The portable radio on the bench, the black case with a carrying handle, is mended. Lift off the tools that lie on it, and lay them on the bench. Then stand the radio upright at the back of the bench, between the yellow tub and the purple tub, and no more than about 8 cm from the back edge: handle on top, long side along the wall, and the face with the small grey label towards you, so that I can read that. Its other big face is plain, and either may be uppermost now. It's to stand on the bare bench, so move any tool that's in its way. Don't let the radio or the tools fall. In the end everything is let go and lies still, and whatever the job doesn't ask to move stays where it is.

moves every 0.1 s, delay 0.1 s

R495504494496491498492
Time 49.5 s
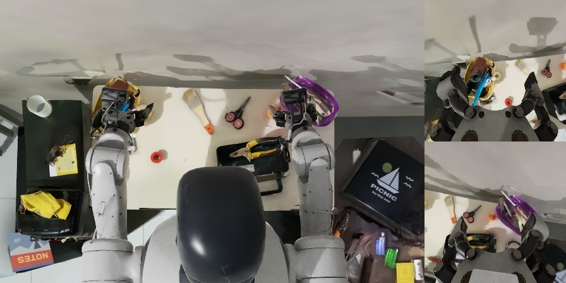C580 R556889348485560579598502517121e573881226 L438881347512558581599498487121e429877224

R490509487493482495492
R493511485492478493486
R492512484491476492490
R493512485490476491486
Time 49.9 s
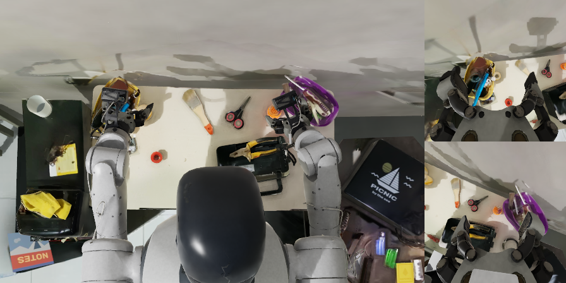C580 R551893342469568566590499543109e579879229 L438881347512558581599498487121e429877224

R492511484491476491491e542483522
R491511484492476491488e545479523
R494514483492475489492
R492513484493475489491
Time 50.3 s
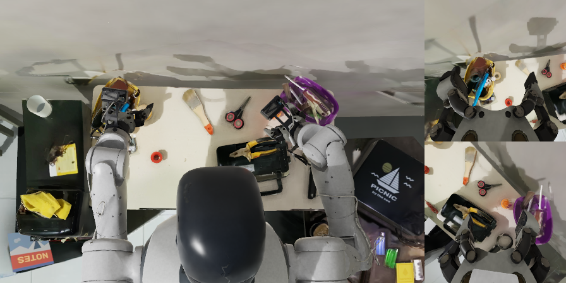C580 R545899334457581539565498576092e595873239 L438881347512558581599498487121e429877224

R491512485494476489495e527478528
R490512484495475489495e526476529
R493513484496475487500
R491513484496475487500
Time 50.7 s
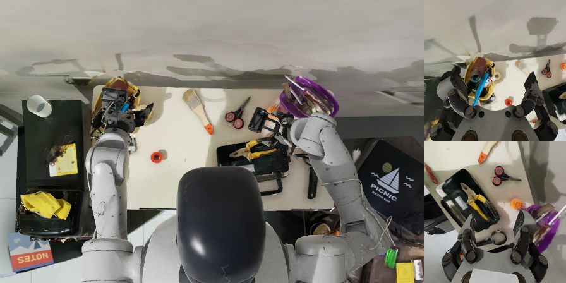C580 R541903328459589520537497593086e602866248 L438881347512558581599498487121e429877224

R488511484497475488500e513477531
R491511485498475487500
R492512485499475487500
R493510488499479489500
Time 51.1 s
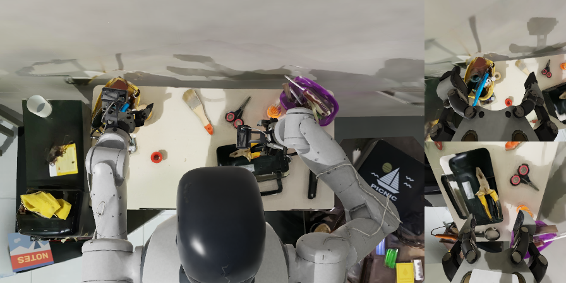C580 R536908320471596503501498600086e605858259 L438881347512558581599498487121e429877224

R494507490499483491500e502479525
R497504494500489494500
R498503496500492496500
R499502498500496498500e501492508
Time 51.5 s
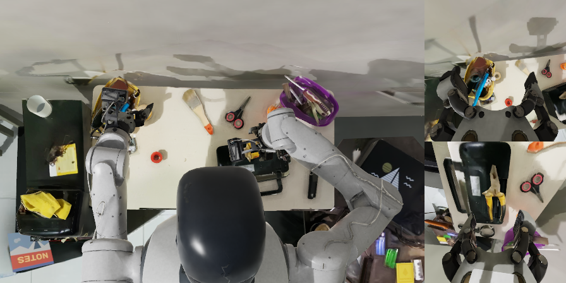C580 R534911316482598496479500598086e606852268 L438881347512558581599498487121e429877224

Re502493505
R502500501
hold
hold
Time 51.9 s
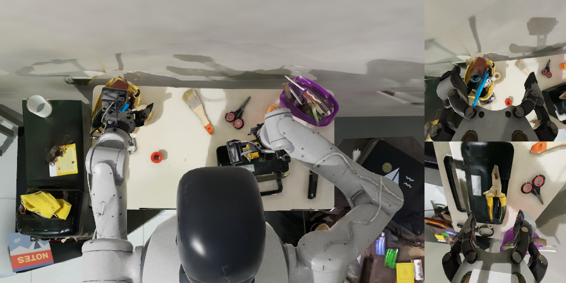C580 R534912316483598496477500597086e606851269 L438881347512558581599498487121e429877224

hold
R498515501
R495531502
R494535498
R495530496e497500504
R498521497e501492508
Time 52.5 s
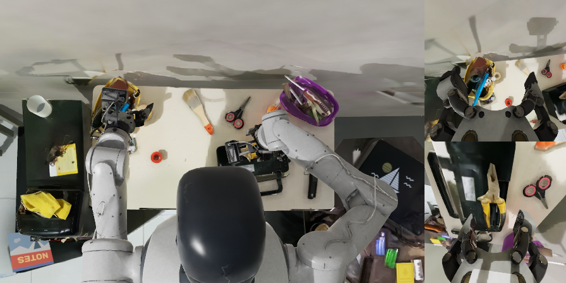C580 R532922317482598497477499597086e604854269 L438881347512558581599498487121e429877224

R503513500
R502506501500500499460
R500502500500500500460
R499500500500500500460
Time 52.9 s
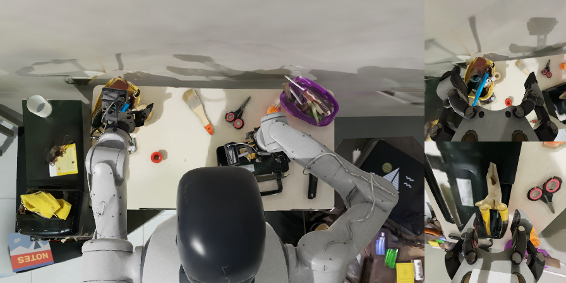C580 R533927317483598496477500597066e604852270 L438881347512558581599498487121e429877224

R499500499499500500460
R499500499499500500460
R499501499500500500460
R499488499
